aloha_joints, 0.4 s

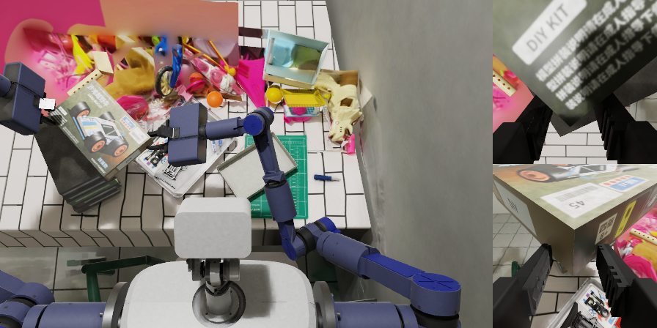R joints -36 118 73 -88 42 86 -56, 437 196 351, 0 92 -38, 100 0 0, 30. L joints -61 34 23 -95 -117 86 53, 500 463 361, 1 -19 -98, -100 -2 0, 26. Camera 78 -44 1317, 29 0 -96, 0 -100 0
[-1.069, 0.602, 0.399, -1.655, -2.038, 1.506, 0.922, 0.31, -0.634, 2.061, 1.276, -1.529, 0.739, 1.508, -0.974, 0.37]

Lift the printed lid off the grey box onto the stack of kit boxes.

[-1.050, 0.570, 0.410, -1.642, -2.028, 1.505, 0.970, 0.27, -0.606, 2.036, 1.210, -1.460, 0.769, 1.414, -0.952, 0.33]
